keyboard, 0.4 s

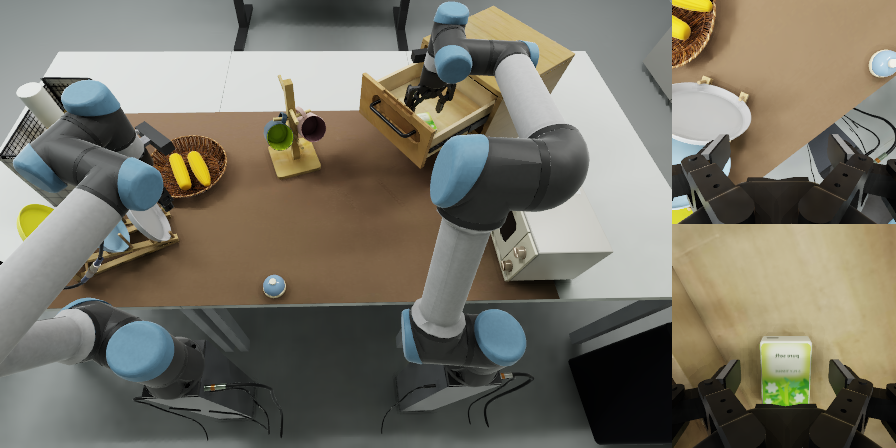R 279 760 864, 0 100 -1, 97 0 23, 77. L -414 713 505, 0 100 0, 78 0 -63, 85. Camera 1022, 1 85 52, 100 -1 0

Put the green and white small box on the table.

R> f21 x16
